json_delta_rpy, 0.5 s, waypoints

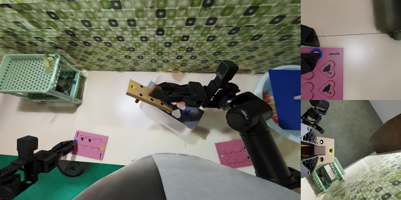R 276 55 236, 0 99 17, 87 8 -49, 18. L 58 481 13, 42 -6 -91, -13 -99 0, 11. Camera 144 44 607, 26 8 -96, 6 -100 -6

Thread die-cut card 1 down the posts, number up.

{"right": {"position": {"x": 0.3, "y": 0.5, "z": 0.5}, "rotation": {"roll": 0.1, "pitch": 0.3, "yaw": 0.2}, "grip": 0.00}, "left": {"position": {"x": 9.6, "y": -0.3, "z": 5.4}, "rotation": {"roll": 0.3, "pitch": -0.1, "yaw": -6.1}, "grip": 0.00}}
